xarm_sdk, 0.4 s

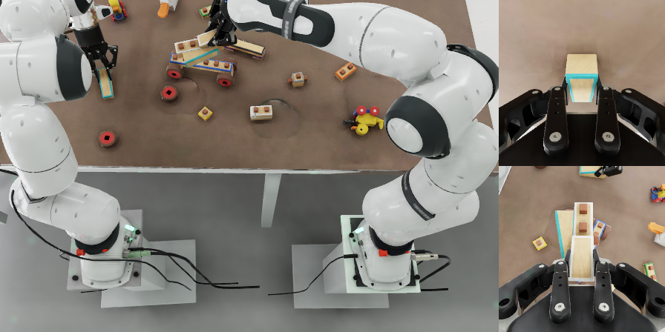R 456 87 219, -1 53 -85, 96 25 14, 32. L 457 433 23, -48 -12 -87, 24 -97 0, 32. Camera -275 -21 1153, 36 0 -93, 1 -100 0
right.set_servo_cartesian([456.1, 87.4, 218.8, 170.5, -30.7, 109.3])
right.set_gripper_position(308)
left.set_servo_cartesian([457.4, 432.9, 22.6, 179.8, 30.0, 13.5])
left.set_gripper_position(309)

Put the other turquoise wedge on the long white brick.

right.set_servo_cartesian([455.9, 87.1, 218.8, 170.6, -30.7, 109.2])
right.set_gripper_position(0)
left.set_servo_cartesian([458.4, 433.4, 41.0, 179.8, 30.0, 13.5])
left.set_gripper_position(0)
